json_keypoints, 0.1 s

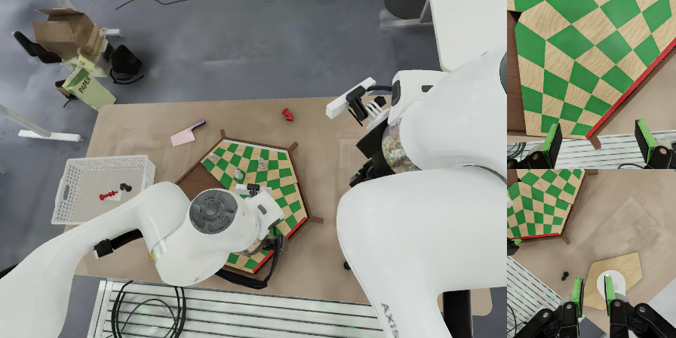R 486 -289 331, 18 18 -97, 71 -70 0, 24. L 367 -62 99, -3 -2 -100, -3 -100 2, 82. Camera 296 -200 853, 33 21 -92, 8 -98 -19
{"right": {"points": [464.1, -310.6, 446.6, 470.5, -273.4, 330.6, 501.6, -304.0, 330.7]}, "left": {"points": [370.2, -59.7, 218.6, 365.4, -113.4, 99.9, 368.6, -11.6, 97.5]}}

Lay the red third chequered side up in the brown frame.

{"right": {"points": [464.0, -310.7, 446.6, 470.6, -273.5, 330.7, 501.5, -304.0, 330.8]}, "left": {"points": [359.0, -27.7, 214.9, 339.0, -79.1, 96.8, 371.1, 17.7, 93.3]}}
